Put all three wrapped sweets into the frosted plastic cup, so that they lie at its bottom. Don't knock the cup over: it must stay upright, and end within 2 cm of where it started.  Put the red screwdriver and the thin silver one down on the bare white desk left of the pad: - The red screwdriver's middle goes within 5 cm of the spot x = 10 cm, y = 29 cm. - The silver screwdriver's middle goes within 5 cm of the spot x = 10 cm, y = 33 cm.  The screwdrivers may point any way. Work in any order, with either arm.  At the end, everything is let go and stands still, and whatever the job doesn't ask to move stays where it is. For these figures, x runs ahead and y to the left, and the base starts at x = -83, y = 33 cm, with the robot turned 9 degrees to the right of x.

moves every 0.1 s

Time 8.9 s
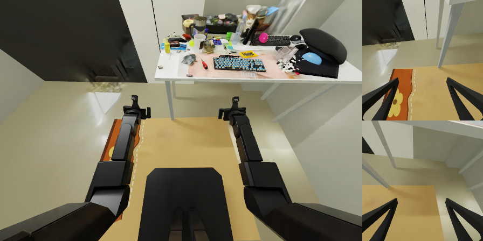C560 R575634348510556582599487497099e579607231 L434631349489555583599515503099e430606232

R500496500 L505494498499508502500 B500500502
R499493500 L509488496498516504500
R499488500 L505480495499518506494
R499484501 L504479495499518506494
R500482501 L510481494498519505494
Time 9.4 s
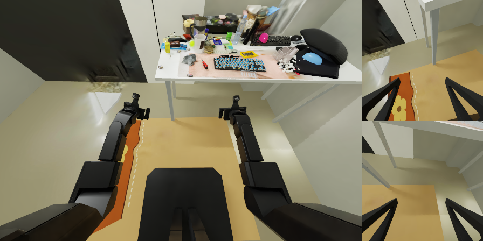C560 R574631347510557581599487497099e579607231 L439626346509559580595519475093e419602232

R501482501 L510481495498519505500
R501480502 L508480497499519506495
R501478502 L508477499500519506500
R501476503 L509477499499519505495
R502474503 L509479498499518505500
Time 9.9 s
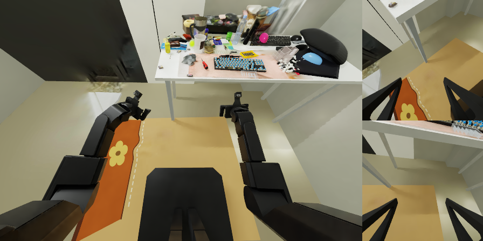C560 R573625347510558581599487497099e579607231 L445619343532564570579523443086e406594236

R503474503 L508480499499518505495
R504473502 L510481497499519505500
R504473502 L508482497499518506495
R504471503 L507485497498518506500
R503472503 L508486497497518505495
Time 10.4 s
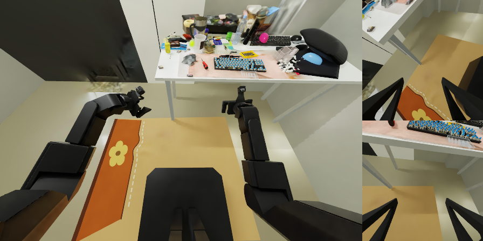C560 R574616347510558581599488497099e579606233 L452610339549569553553525419078e398586245

R503471503 L507488498497517505500
R503471502 L507490497497517506495
R503471501 L507491496497517506500
R503471501 L507491497497517505495
R503471502 L507491497497517505500
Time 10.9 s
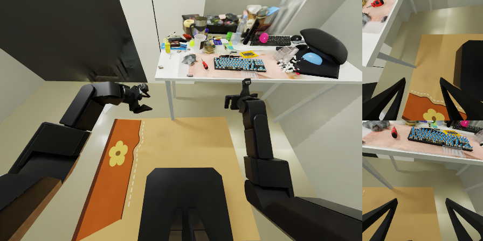C560 R574606347510558581599488497099e580606236 L459604336559574532520525405070e394577258

R503471502 L507493497497517506495
R503470502 L508493496496517506500
R503472501 L509494496496516505495
R503472501 L509494497497516505500
R503473501 L512495495496517505495
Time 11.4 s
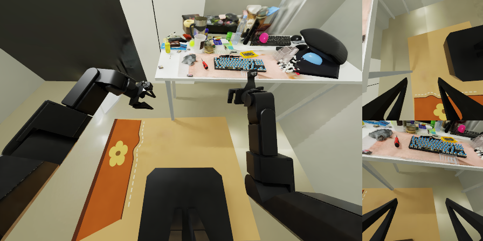C560 R574596348510558581599488497099e581605240 L465599332559580508486520403062e395567271

R503474501 L514495495496518505500e505470532
R502474501 L517496496497518505495e510471533
R503475500 L515498496498518506500
R503476501 L517499495497517505500
R503477500 L519499495496517505500
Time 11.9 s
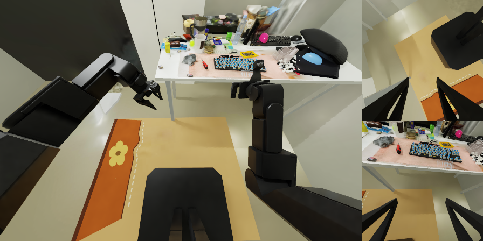C560 R574587348510558581599488497099e582604244 L473597327552584485454513412057e401555285

R502479500 L518497495496518505494
R502479500 L513497496498519507494
R502482500 L514497494499518506494
R502484500 L516499491499516504500
R503487500 L513500492500514504500
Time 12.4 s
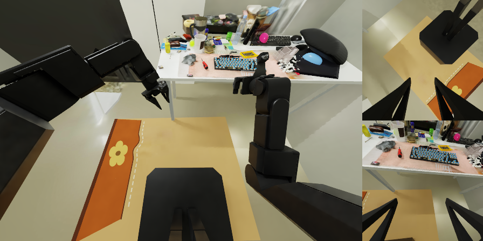C560 R574581348510557581599488497099e583602248 L480596325540586467431505428048e409537299

R503490500 L508499495500508502500e512479512
R503490500 L507499497500507502500e511477511
R502491499 L504499496499508503500
R502490500 L506501497501509504500
R502490500 L510500495500509502500
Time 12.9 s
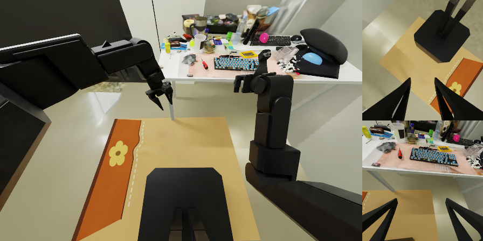C560 R574580348510557581599488497099e583602249 L482596323534586462424502435048e414530303

R502491499 L509499496500509502500e520471512
R502491499e510495502 L504500498501506502500e516470509
R502493499e510496501 L499498499501504503500
R502494500 L499501498
R498495500 L500502498
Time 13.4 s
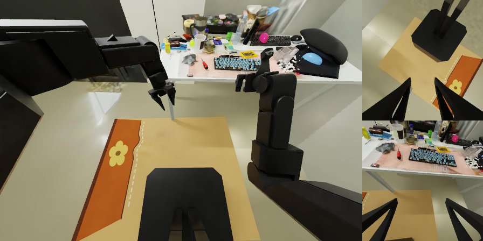C560 R575578348510557581599487496099e585601249 L485596322530586459419500441048e419521306

R498495500
R498495500
R499495500
R499495500
R500496499
R500497499
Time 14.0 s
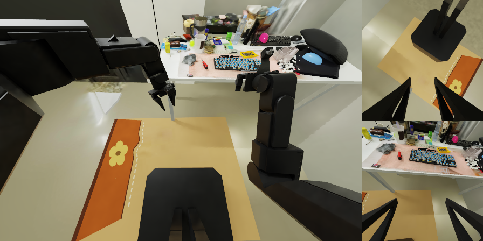C560 R575578348510557582599487497099e585601250 L485596322529586459418500442048e420521306

R500498499
R500498499
R500498499
R500498499
R500498499
R500498499
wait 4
B505501497
B510502494
B515502492
B519503491
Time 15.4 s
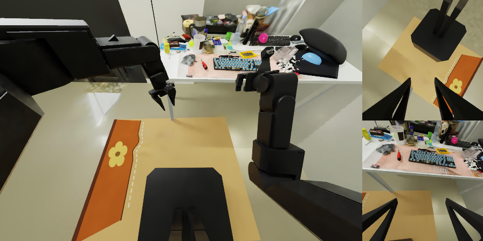C559 R579578348512556582599487495099e588602249 L489597324528586458417500444048e423522309

B521504491
B521505491
B521505490
B521505490
B521505490
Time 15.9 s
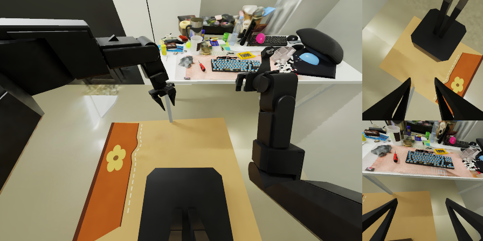C560 R577577347511556582599487496099e587601249 L487596322529586459418500443048e422521307

B521504490
B521504491
B521504491
B521505491
B521505491
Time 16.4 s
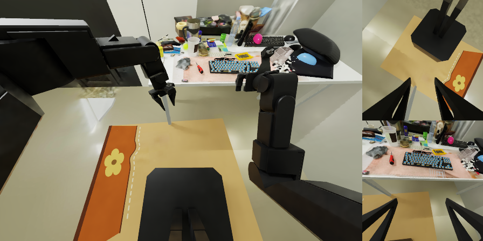C560 R576577344510556582599487497099e587601246 L486596318529586459419500442048e421521302

B521505490
B521505490
B521505490
B521505490
B521505490
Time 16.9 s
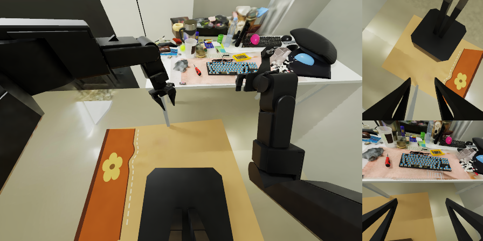C560 R581580351510556582599487497099e592603253 L491599325529586459418500442048e426524310

B521505491
B521505491
B521505491
B521505490
B521504490
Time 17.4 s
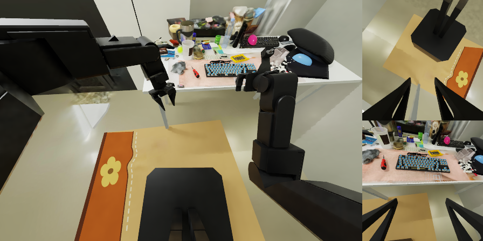C560 R574579349510556582599487497099e585603251 L484598324529586459418500443048e419523308

B521504490
B521504490
B521505491
B521505491
B521505491
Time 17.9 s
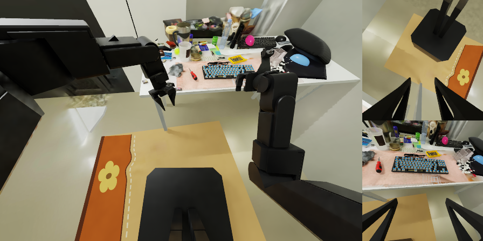C560 R575576350510556582599487497099e586599251 L485595324529586459418500442048e420520308

B521505490
B521505490
B521505490
B521505490
B521505491
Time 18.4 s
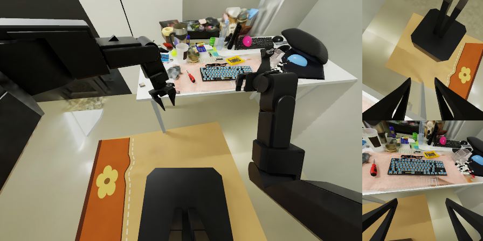C560 R577578348510556582599487497099e588602250 L487597323529586459418500443048e422522307

B521505491
B521505490
B521505490
B520505490
B520505490
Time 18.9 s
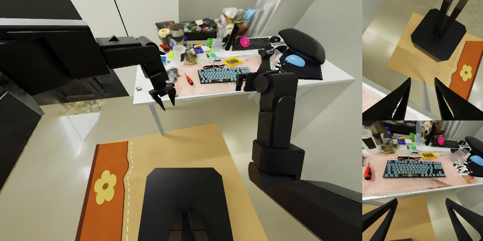C560 R578579349510556582599487498099e589602251 L488598323530586459419500442048e423523307

B520505491
B521505491
B521505491
B521505490
B521504490
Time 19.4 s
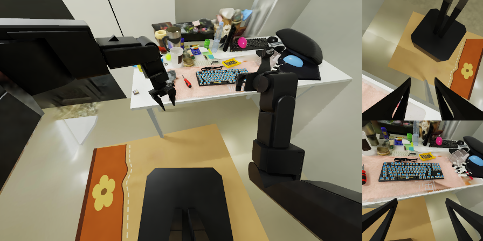C560 R581577349510556582599487497099e592601251 L491596323529586459418500442048e426521307

B521504490
B521504491
B521504491
B521504490
B521504490
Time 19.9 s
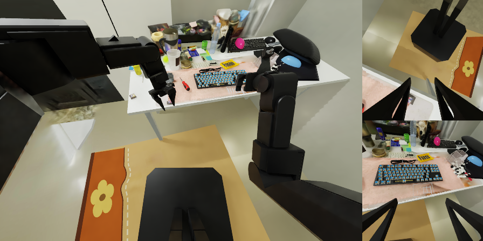C559 R574577350509556582599487498099e586600251 L484596323530586459419500442048e419520307

B521503490
B521503490
B521503490
B521503491
B521503491
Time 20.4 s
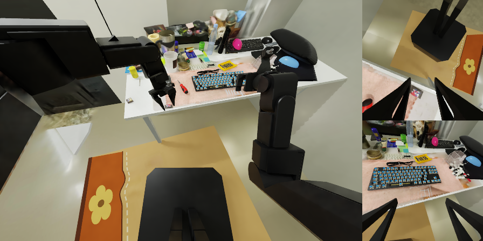C560 R575576345511556582599487496099e585599246 L485595320529586459418500443048e419520305

B521502491
B521502490
B522502490
B522502490
B522503490
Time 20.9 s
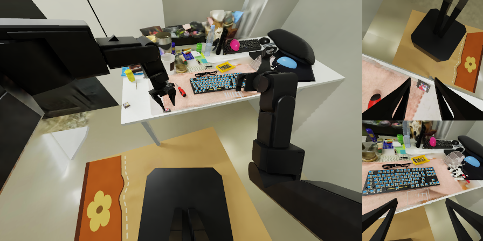C560 R575578346510556582599487497099e586602248 L485597321529586459418500443048e420522305

B522503491
B521503491
B521502491
B521502490
B521502490
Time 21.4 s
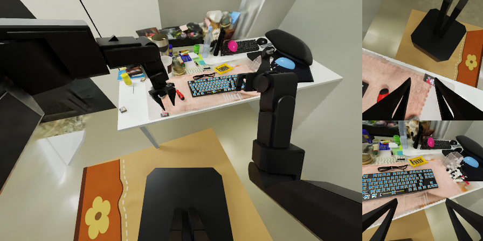C560 R575577347511556582599487496099e584601248 L484596322529586459418500443048e419521307

B522502490
B522503490
B522503491
B521503491
B521503491
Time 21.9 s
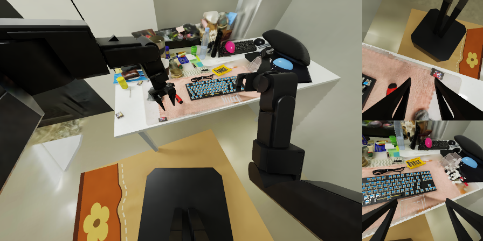C560 R577575345510556582599487497099e588598247 L487594319529586459419500442048e422518303

B521502490
B521502490
B522502490
B522502490
B522503491
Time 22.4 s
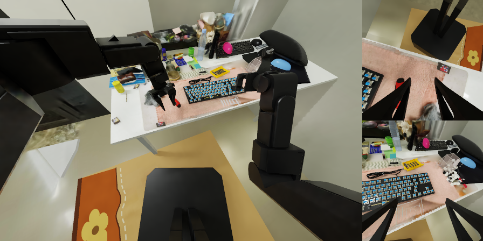C560 R574578349511556582599487496099e584602251 L484597323529586459418500443048e419522308

B522503490
B521503491
B521503490
B521502490
B521502490
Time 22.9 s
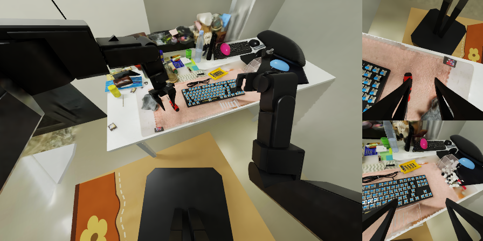C560 R576576350511556582599487496099e586600252 L486595326529586459418500443048e421520311

B521502490
B521503491
B522503491
B522503491
B522503490
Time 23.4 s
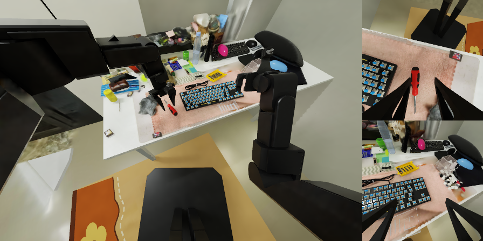C560 R577574348511556582599487496099e588598250 L487593322529586459418500443048e422518307

B522503490
B517502493
B511501496
B507500498
hold
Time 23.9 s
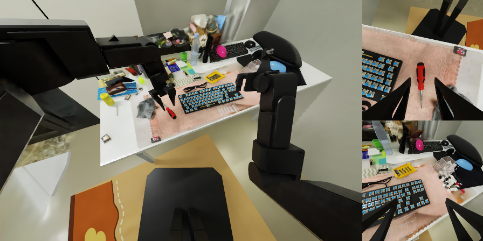C560 R580578343511556582599487496099e590602244 L490597318529586458418500443048e425522304

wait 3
L500503499
L501505499
L502507498
L502509498500499501500e507492503
L503510497e509490504
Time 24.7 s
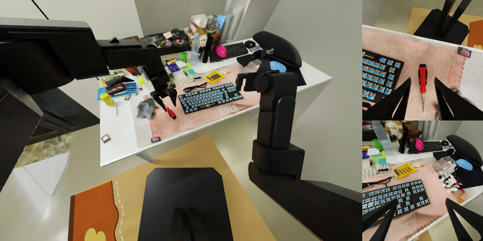C560 R580578343511556582599487496099e590602244 L491599317530586459418501443048e425521304

L498509499
L501506502500499501500
L502508500
L502509499e508496503
L504510497e509495503
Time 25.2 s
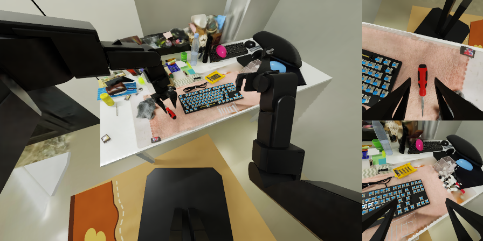C560 R580578343511556582599487496099e590602244 L492602318530586460419502442048e427520304

L500510498
L502506502
L501507501
L501510500
L501511499
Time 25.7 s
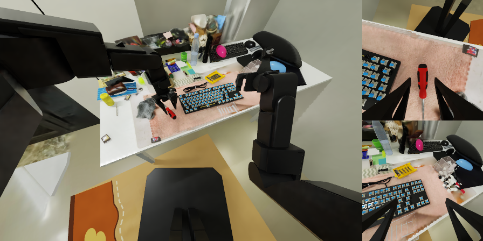C560 R580578343511556582599487496099e590602244 L492604318530587460418501442048e429520305

L500512498e506501502
L500514497e506502502
L499512497
L502509499
L501511498
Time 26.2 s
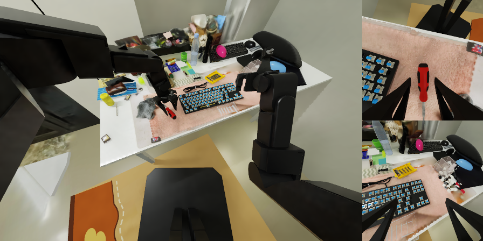C560 R580578343511556582599487496099e590602244 L492607318529587460418501442048e431520306

L500513497
L500515496
L500515496
L500514497
L499514497
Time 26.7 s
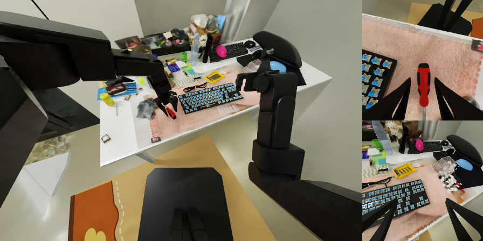C560 R580578343511556582599487496099e590602244 L492610318530587460418501442048e432522306

L499515497
L500515496
L500515496
L501516495
L500500500500500500500
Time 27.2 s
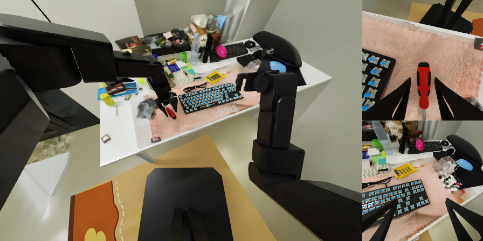C560 R580578343511556582599487496099e590602244 L492611319530587460419501442048e432523306

hold
L500500500
L499501499
L499500499
hold
L500500499500500500460
L500500498500500500460
L501500498500500500466
L501500498499500500479
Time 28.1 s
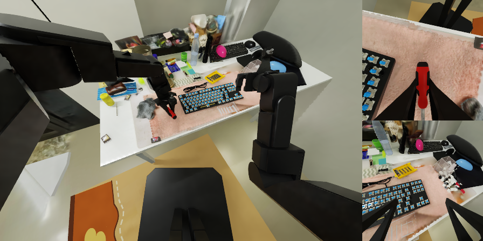C560 R580578343511556582599487496099e590602244 L492611319529587460418501442021e432522306

L501500498499500499479
L501500498499500499479
L499481497
L497462497
L487462492501498499490
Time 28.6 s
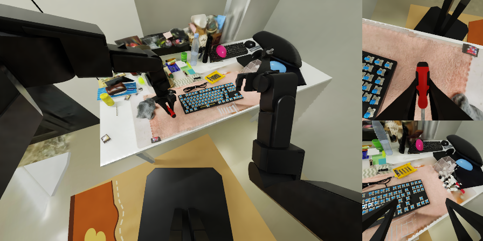C560 R581578343511556582599487495099e590602244 L491604318529587460419500442021e429519305

L476474488502496499490
L468486478498496499490
L469493475498497499490
L472495477499497499490
L472496476499497498490
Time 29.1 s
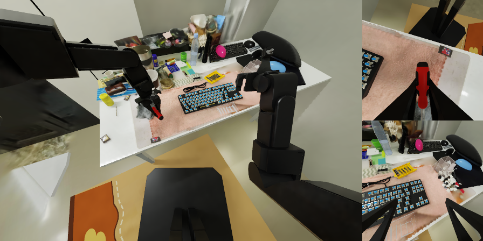C560 R580578343511556582599487496099e590602244 L476599309531587462423500436021e412515297

L480497484
L479499482499498500490e479493484
L475500480500497500490e477493481
L467499474498496500490
L474500481498497500490
